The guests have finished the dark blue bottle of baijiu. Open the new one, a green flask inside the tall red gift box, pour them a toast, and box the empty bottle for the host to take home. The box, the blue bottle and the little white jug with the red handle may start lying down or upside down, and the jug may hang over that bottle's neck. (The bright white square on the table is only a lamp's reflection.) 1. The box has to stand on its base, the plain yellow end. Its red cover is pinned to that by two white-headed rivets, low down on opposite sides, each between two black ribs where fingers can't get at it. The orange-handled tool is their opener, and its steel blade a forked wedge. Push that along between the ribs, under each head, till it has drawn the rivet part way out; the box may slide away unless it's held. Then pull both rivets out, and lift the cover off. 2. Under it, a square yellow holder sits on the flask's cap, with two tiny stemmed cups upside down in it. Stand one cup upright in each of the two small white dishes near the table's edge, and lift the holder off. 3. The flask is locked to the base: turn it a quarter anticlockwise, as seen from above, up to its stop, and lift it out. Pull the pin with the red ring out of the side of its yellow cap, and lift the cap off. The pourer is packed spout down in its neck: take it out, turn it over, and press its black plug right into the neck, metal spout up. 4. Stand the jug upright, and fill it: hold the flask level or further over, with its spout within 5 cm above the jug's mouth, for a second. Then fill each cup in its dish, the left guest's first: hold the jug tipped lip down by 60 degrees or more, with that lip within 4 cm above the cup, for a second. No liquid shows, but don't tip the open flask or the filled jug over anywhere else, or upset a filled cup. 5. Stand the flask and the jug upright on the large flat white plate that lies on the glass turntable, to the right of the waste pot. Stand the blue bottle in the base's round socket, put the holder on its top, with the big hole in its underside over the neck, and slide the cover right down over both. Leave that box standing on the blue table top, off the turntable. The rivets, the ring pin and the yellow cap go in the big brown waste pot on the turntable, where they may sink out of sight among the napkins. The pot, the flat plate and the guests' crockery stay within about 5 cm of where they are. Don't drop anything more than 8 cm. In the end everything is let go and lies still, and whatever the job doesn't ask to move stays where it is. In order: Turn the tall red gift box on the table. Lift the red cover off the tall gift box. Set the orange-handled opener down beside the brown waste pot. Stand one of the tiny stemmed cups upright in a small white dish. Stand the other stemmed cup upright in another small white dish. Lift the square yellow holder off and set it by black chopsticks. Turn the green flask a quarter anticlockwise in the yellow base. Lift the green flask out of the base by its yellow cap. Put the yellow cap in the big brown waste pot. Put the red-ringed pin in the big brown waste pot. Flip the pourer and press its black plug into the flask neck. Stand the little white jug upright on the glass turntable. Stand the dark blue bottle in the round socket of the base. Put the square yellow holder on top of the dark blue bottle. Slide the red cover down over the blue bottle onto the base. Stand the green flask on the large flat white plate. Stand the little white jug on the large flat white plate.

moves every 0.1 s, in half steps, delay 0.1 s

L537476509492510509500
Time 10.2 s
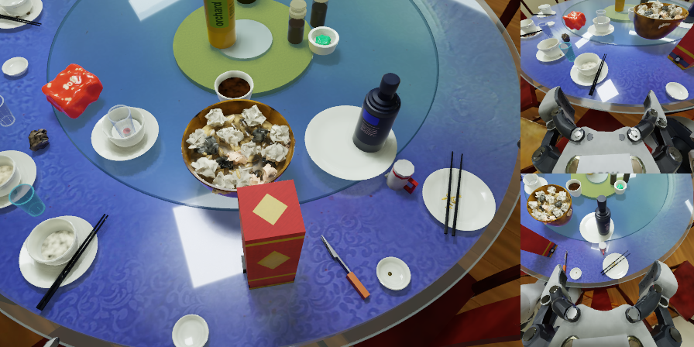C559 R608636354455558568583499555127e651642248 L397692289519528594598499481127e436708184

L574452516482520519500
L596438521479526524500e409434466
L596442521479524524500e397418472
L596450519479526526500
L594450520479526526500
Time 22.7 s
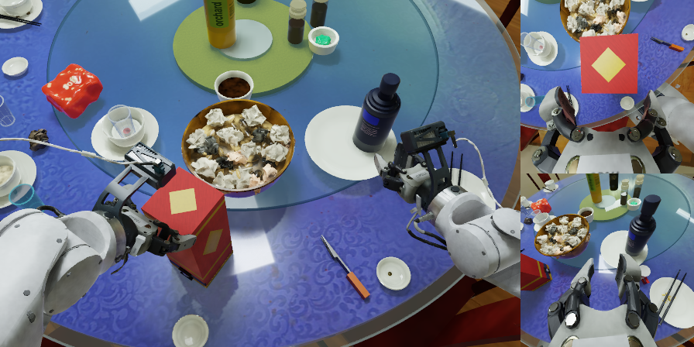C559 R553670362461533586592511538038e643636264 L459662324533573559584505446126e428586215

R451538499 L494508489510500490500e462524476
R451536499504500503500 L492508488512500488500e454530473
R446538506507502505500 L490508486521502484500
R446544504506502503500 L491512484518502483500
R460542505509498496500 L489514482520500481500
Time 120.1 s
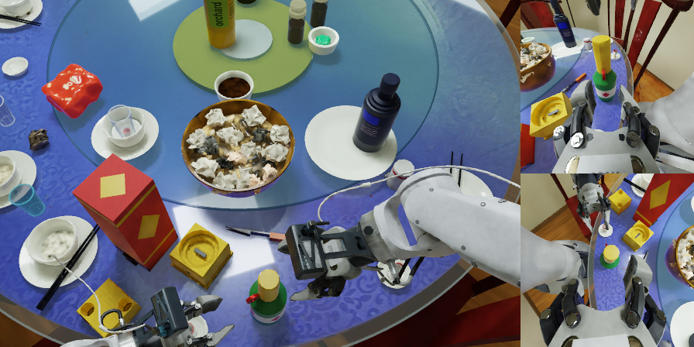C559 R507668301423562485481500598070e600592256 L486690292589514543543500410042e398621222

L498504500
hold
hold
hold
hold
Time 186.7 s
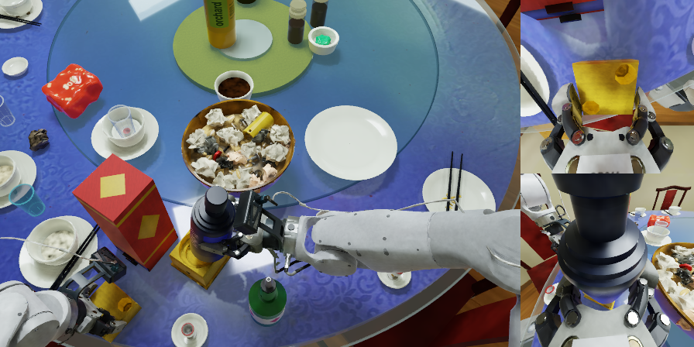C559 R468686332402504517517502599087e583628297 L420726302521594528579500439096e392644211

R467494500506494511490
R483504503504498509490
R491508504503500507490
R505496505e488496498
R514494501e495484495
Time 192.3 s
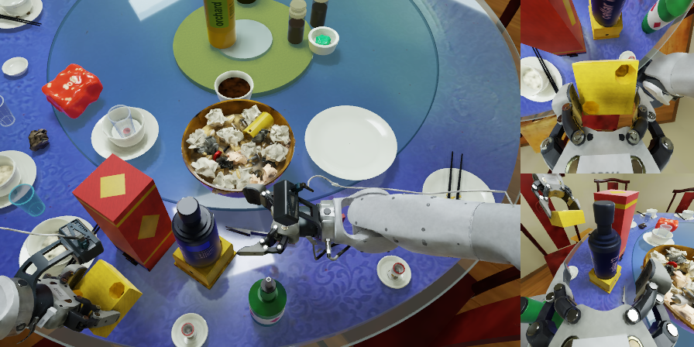C559 R489676331400503501501499600115e595621292 L435677298543584532576486436096e393641203

R552484496498496508500 L551428530511498494490
R517510495 L548442534511498498490
R502522492497498495500 L547454529511500498490
R502522492497500495500 L549458532510500500490
R501520494 L550460538510498500490e501496547
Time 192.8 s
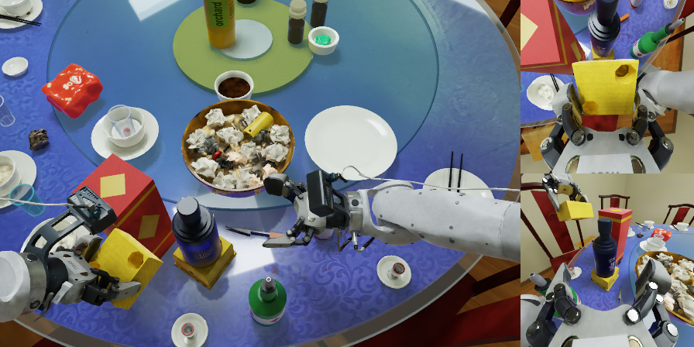C559 R495671332400498500500498600115e602621290 L445664305545580540577488437096e393638210

R501520494 L553460543510498500490e504498554
R501516496 L553464543510496500490
R501510496 L552466545510496502490
R500506498 L547468542507498503490
L532478526506500503490
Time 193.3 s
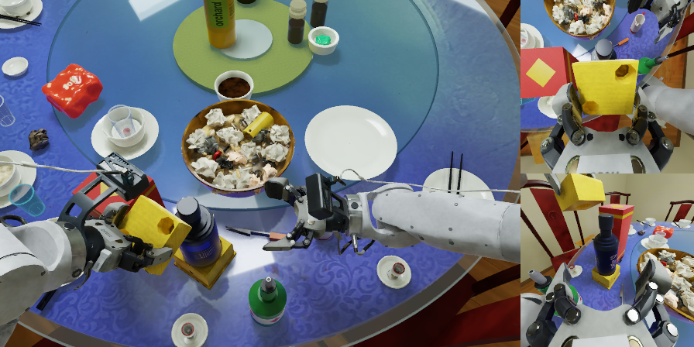C559 R495674331400500500500500600115e602621291 L458655317542577548580494440096e394635222

L522488525503498505490
L519494530501496504490
L521496528501496506490
L516496523501496506490
L515496519
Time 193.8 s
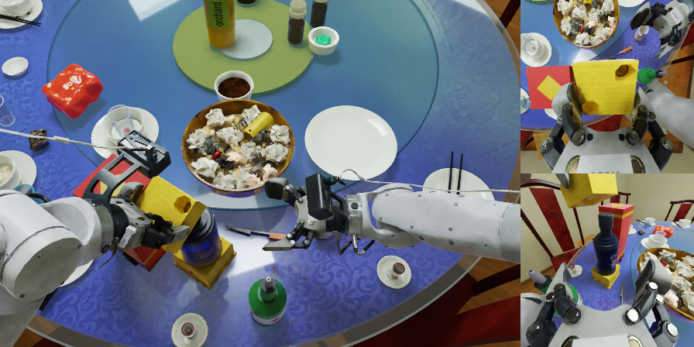C559 R495674331400500500500500600115e602621291 L462654323538577551582498443096e397633230

L511498516502498502490
L508498512
L510498510499500504490
L508498512e508480510
L510498512502498502490e509480508
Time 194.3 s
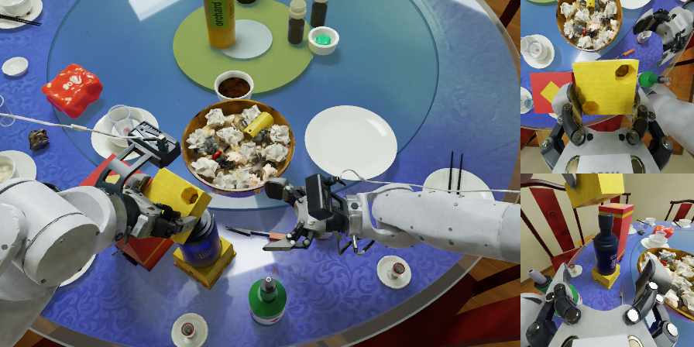C559 R495674331400500500500500600115e602621291 L464653327535578551583499444096e399631235

L504498509
L505498505
L504498501
L504498501
L504498501
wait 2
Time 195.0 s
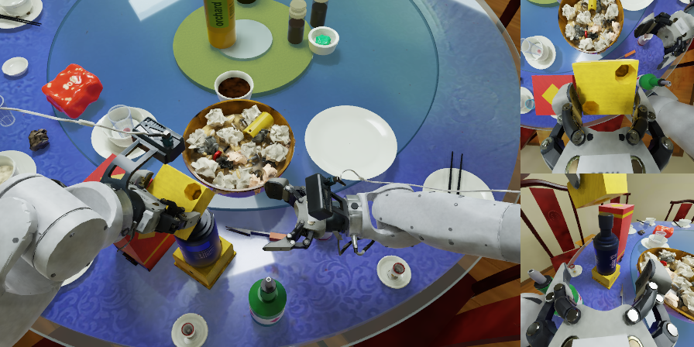C559 R495674331400500500500500600115e602621291 L465653328534578552584500445096e399629235

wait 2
L502512500500502502490
L504524501
L506532499500504502490
L506532499500504502490
L504520503
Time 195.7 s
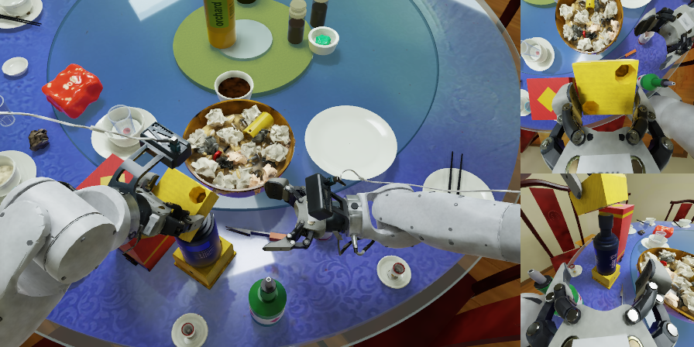C559 R495674331400500500500500600115e602621291 L466658328534578552582502443096e400630236

L505508507
L506502511
L508502512
L504504509489500506490
L503506505479500512490
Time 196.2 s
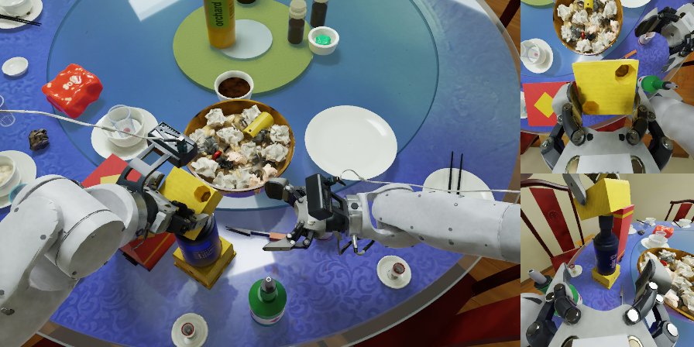C559 R495674331400500500500500600115e602621291 L467659330532581549582502443096e402629240

L505502505477502514490
L505502507477502516490e541456541
L504502509477500516490e546450537
L501502506477498516490
L499506504488498510490
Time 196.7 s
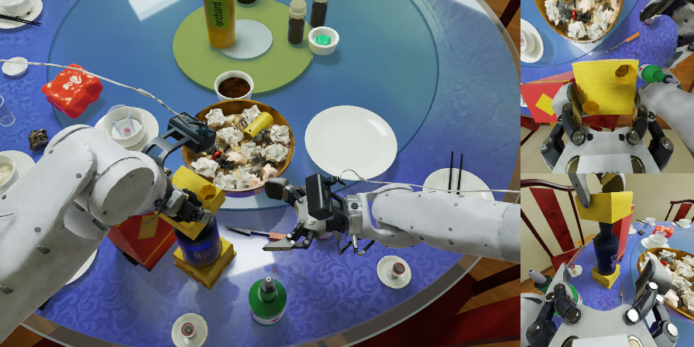C559 R495674331400500500500500600115e602621291 L468660331521592532582501442096e410621248

L500508502
L496510497e501478486
L497512495e501474484
L493506497
L496502497
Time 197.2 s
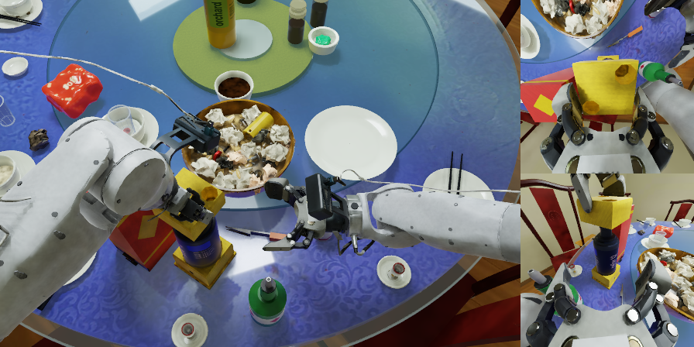C559 R495674331400500500500500600115e602621291 L468663331518594529582502443096e413617249

hold
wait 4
L500508500
L498516500
L498522498
L498524498e502490492
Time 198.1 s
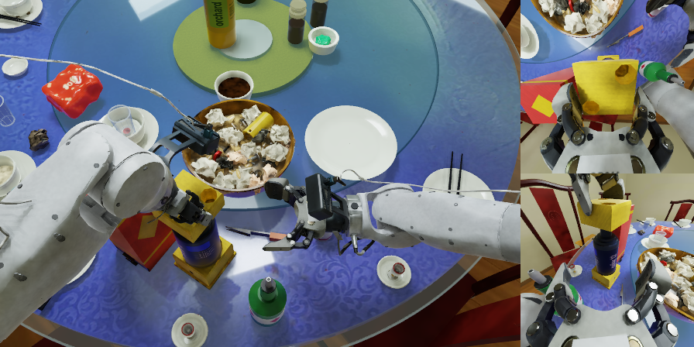C559 R495674331400500500500500600115e602621291 L468664331519594530582502442096e412617248

L496524497e502486492
L494522497
L498514498498500500524
L498506500498500500524
L498504500498500500521
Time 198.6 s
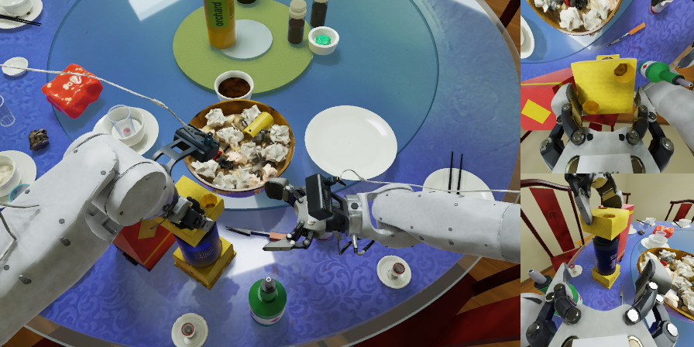C559 R495674331400500500500500600115e602621291 L468668330519594529582501442115e412616247

L498502500500500500505
hold
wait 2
L496460497
L493420493
L483420495514500492507
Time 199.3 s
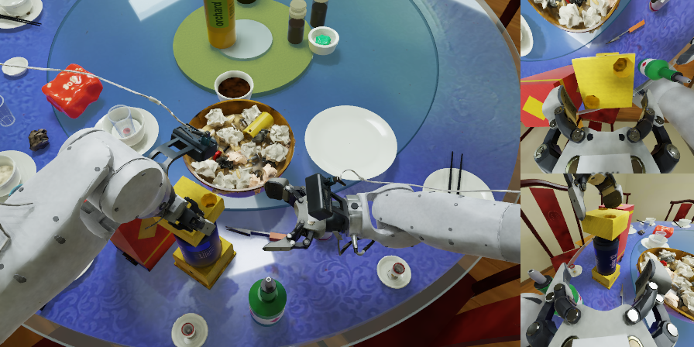C559 R495674331400500500500500600115e602621291 L466662329519594528582500442119e410616244

L471448492523500488507
L454476485525500485505e446518420
L454486483530500481500e444532412
L445496481530498481500
L444500483528500481500
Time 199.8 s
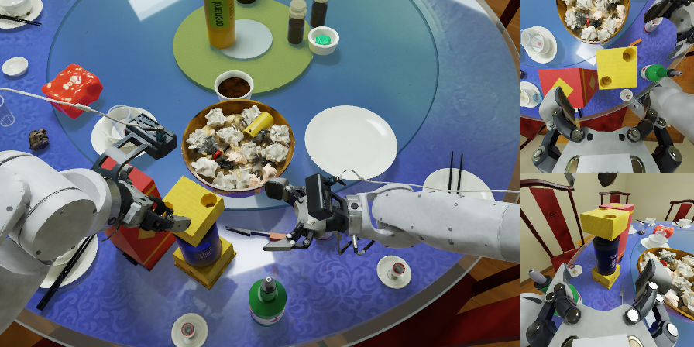C559 R495674331400500500500500600115e602621291 L456654327532580550582503443126e401621228

L441502489528498481500
L436506492528496481500
L434514493528496481500
L434520495528496481500
L436532494527498479500
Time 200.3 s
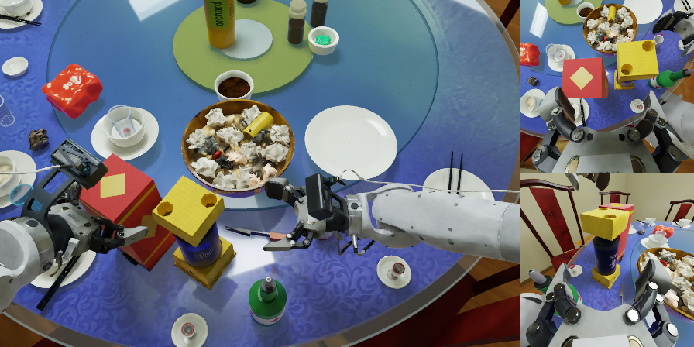C559 R495674331400500500500500600115e602621291 L440654326542557570584505446126e393635209

L438538492525500478500
L445546489520500479500
L453544491518500483500
L463540493515502487500
L476524495506500491500
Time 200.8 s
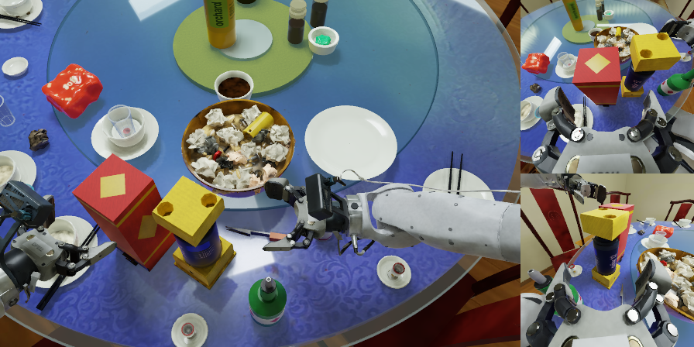C559 R495674331400500500500500600115e602621291 L428663324551534579583503445126e393644196

L480520496503500493500
L482516497509502494500
L478522496507500493500
L484518497505500493500
L486512497503500494500
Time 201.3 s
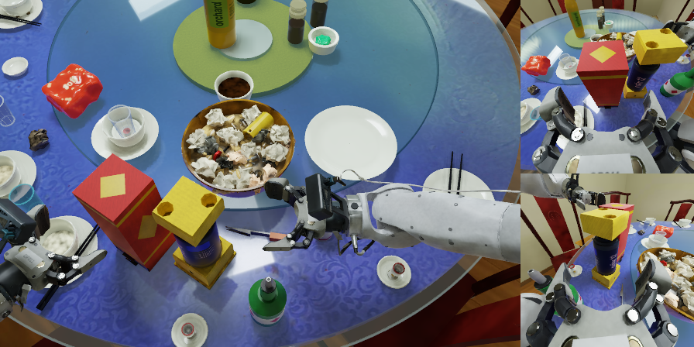C559 R495674331400500500500500600115e602621291 L424666324554526580583501444126e394646194

L488512498503500496500
L488510500505500497500
L488512498505500497500
L488512498503500496500
L494508499
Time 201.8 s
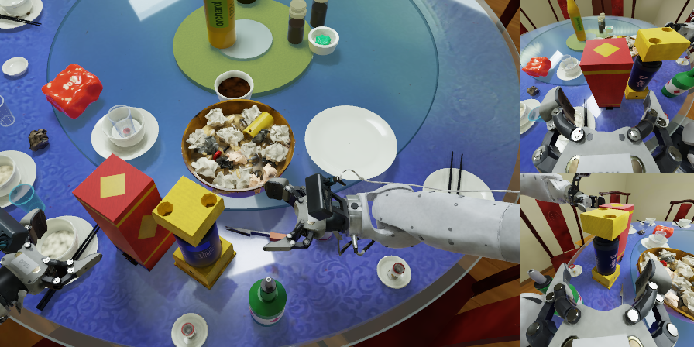C559 R495674331400500500500500600115e602621291 L421669323555521581582500443126e394646194

L496504501
L500500500
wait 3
L518510522512500492500
L532518543523500486500
L532530535514500489500
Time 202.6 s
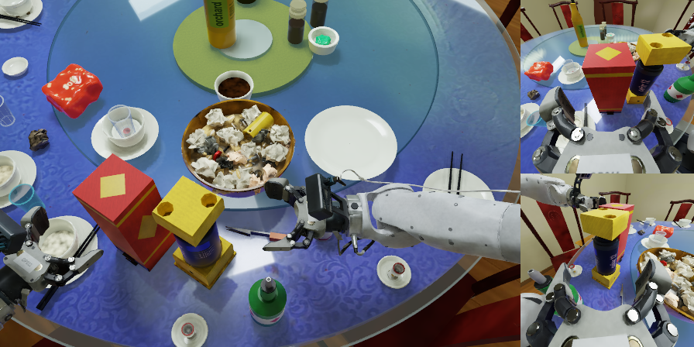C559 R495674331400500500500500600115e602621291 L424670328556509583583501444126e393645198

L525526531508500491500
L523516531509500494500
L521516528507500495500
L514514521505500497500
L511508518
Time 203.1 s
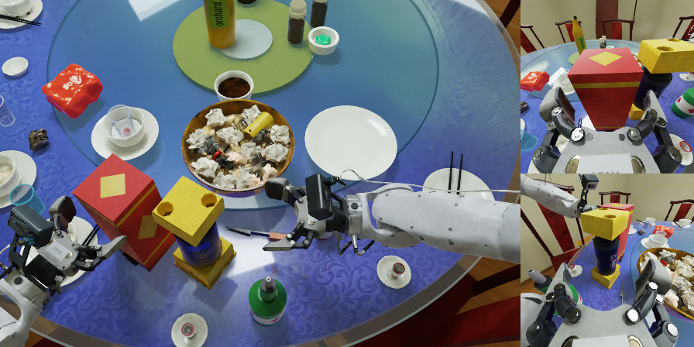C559 R495674331400500500500500600115e602621291 L429673334556500583583501444126e392642208

L509504516
L508500514
L506500511
L506498511
L506498511
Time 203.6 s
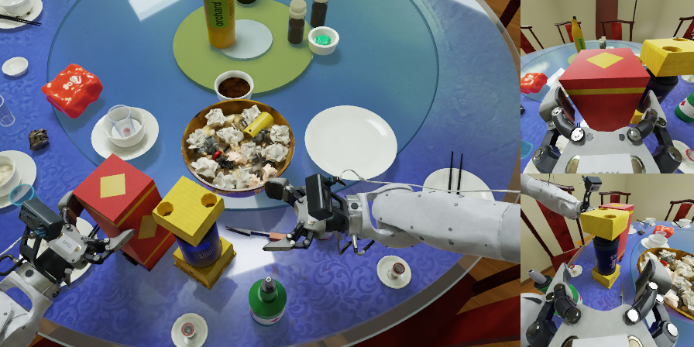C559 R495674331400500500500500600115e602621291 L432674338556500583583501444126e392641213

L506498513
L502500509
L501498504500500498460
L500498502500500498460
L500498502500500500460
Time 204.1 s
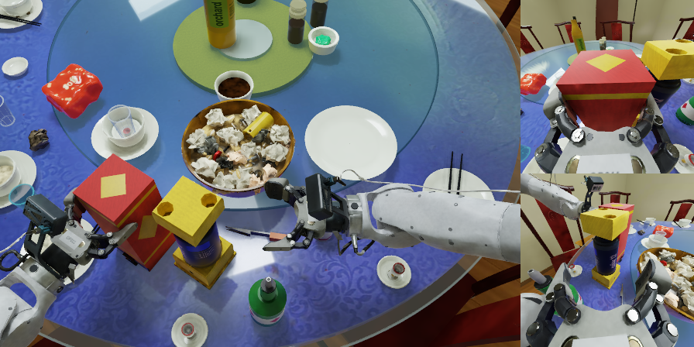C559 R495674331400500500500500600115e602621291 L432674339556500583583500444117e393641215

L500498502500500500460
L500498502500500500460
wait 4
L500470500
L500442500
L501412496
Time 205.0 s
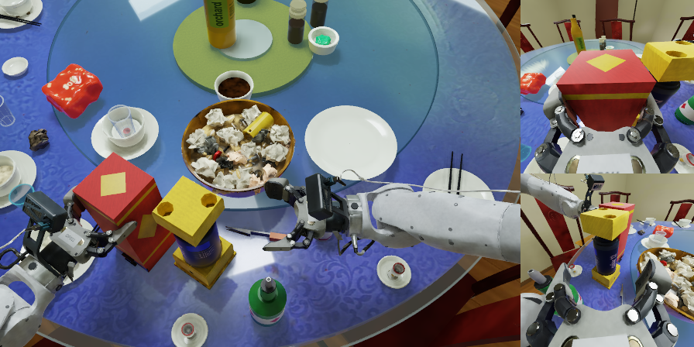C559 R495674331400500500500500600115e602621291 L432670339556501583583500444117e393640213

L501402494
L503390493
L504382491
L504376489
L504376489
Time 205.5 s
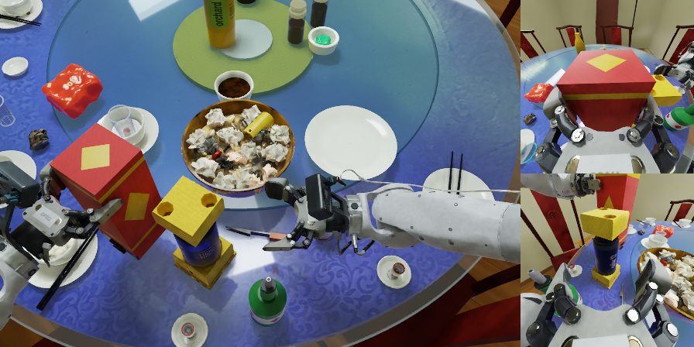C559 R495674331400500500500500600115e602621291 L433644338556501583583499444117e393639207

L505378487
L505378487
L500378488
L502378490
L506384491e500490520
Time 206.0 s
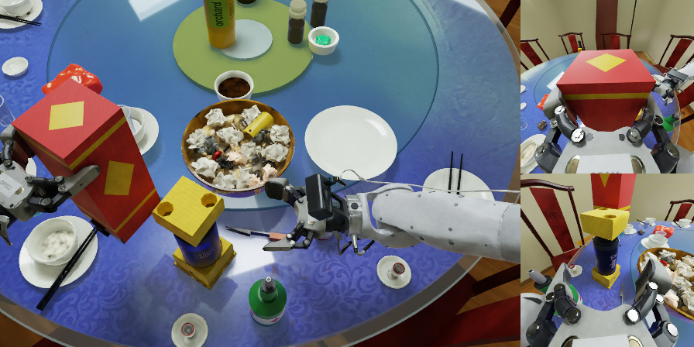C559 R495674331400500500500500600115e602621291 L434616335556501583583499444117e393636207

L510390490e501490525
L529414489
L545436488
L566468486
L574488486
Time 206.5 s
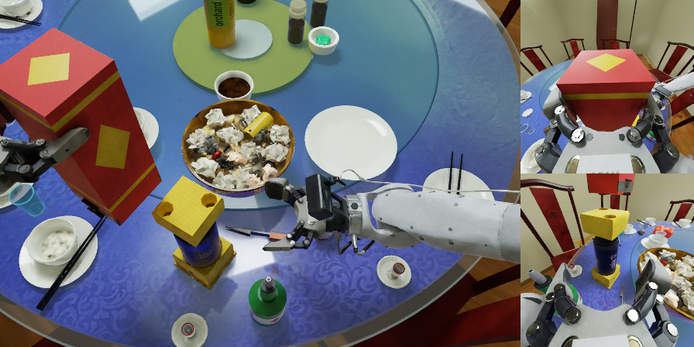C559 R495674331400500500500500600115e602621291 L442597333555500583583500445117e393633211

L565500488
L563506490
L561508491
L557510491
L544508492
